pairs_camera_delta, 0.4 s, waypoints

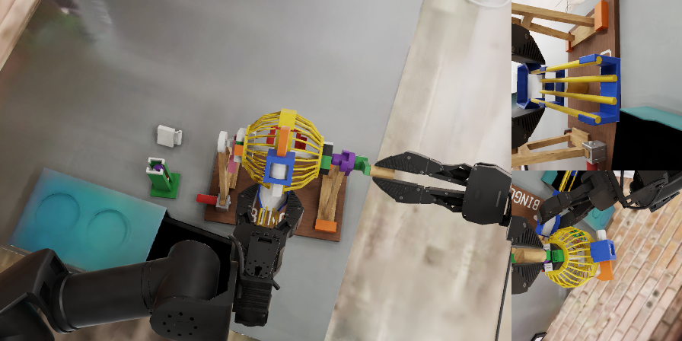R 195 3 817, -90 -20 39, 14 -97 -18, 17. L 31 43 943, 20 -55 81, -97 -21 9, 54. Camera 1013, 0 -33 -94

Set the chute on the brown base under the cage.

R: position x=+0 y=+0 z=+0 grip=-6 | L: position x=+4 y=-12 z=+6 rotation rx=-0.1 ry=-0.5 rz=-1.4 grip=-41
